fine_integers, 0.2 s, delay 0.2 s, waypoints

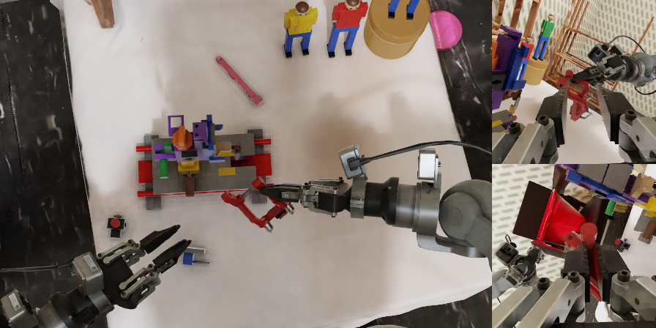R 335 -58 212, 36 91 -19, 33 -32 -89, 10. L 295 81 246, 36 -93 -1, -83 -33 45, 26. Camera 107 33 1359, 23 -6 -97, -25 -97 0
33546,-5828,21193,-17981,-487,-5889,994,29501,8147,24633,15912,-6195,11296,2576

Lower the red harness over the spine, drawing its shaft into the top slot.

32284,-2647,22992,-16724,-357,-5153,0,29488,8087,24614,15885,-6276,11295,2441
